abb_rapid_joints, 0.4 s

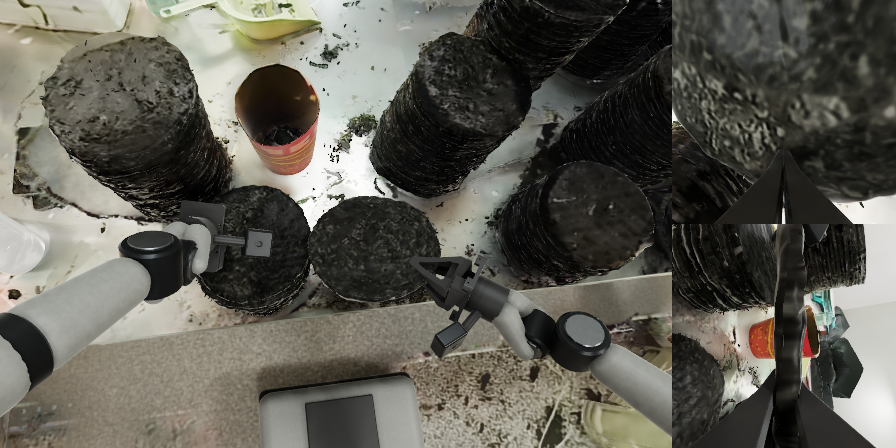R joints 4 72 -30 -124 -40 -18 8, 391 -105 230, 59 77 -25, 36 3 93, 8. L joints 53 157 52 -112 46 15 -23, 493 212 162, 30 -7 -95, -93 22 -31, 0. Camera 270 70 858, 30 -9 -95, -12 -99 6
T_ROB_R: MoveAbsJ [3.7,72.3,-30.2,-124.3,-39.7,-17.5,8.3], vmax, fine, tool0;
T_ROB_R: g_MoveTo 8.0;
T_ROB_L: MoveAbsJ [53.3,157.5,51.8,-111.6,46.0,15.1,-23.3], vmax, fine, tool0;
T_ROB_L: g_MoveTo 0.0;

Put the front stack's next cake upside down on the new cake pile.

T_ROB_R: MoveAbsJ [5.3,85.1,-35.0,-130.2,-8.0,-15.3,12.4], vmax, fine, tool0;
T_ROB_R: g_MoveTo 6.2;
T_ROB_L: g_MoveTo 0.3;
